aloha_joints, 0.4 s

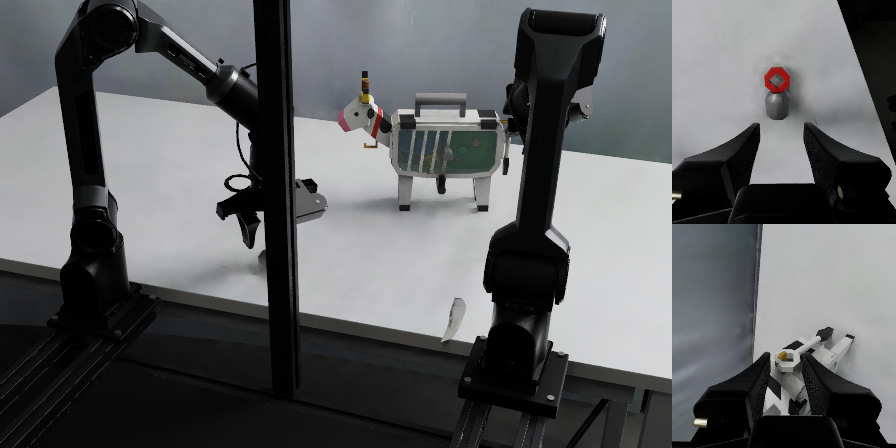R joints 5 105 -69 52 29 28, 473 -229 164, 63 36 -69, -68 -18 -71, 33. L joints -57 93 -45 23 52 53, 171 112 59, 12 20 -97, -76 65 4, 45. Camera -943 -322 740, 84 24 -49, 27 -96 0
[-1.000, 1.623, -0.792, 0.396, 0.906, 0.923, 0.46, 0.080, 1.826, -1.207, 0.913, 0.500, 0.480, 0.33]

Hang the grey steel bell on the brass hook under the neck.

[-1.016, 1.703, -0.749, 0.442, 0.779, 0.839, 0.46, 0.065, 1.776, -1.182, 0.886, 0.525, 0.508, 0.30]
